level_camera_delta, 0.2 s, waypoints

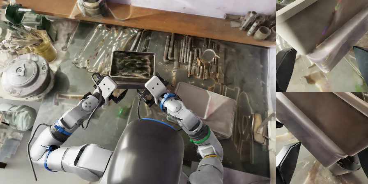R 34 613 332, -55 36 75, 72 -24 65, 74. L -72 610 332, 56 35 75, 72 24 -65, 73. Camera 740, 0 90 44, 100 0 0

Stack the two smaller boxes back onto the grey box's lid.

R515476479505496508494 L561482484503518491494
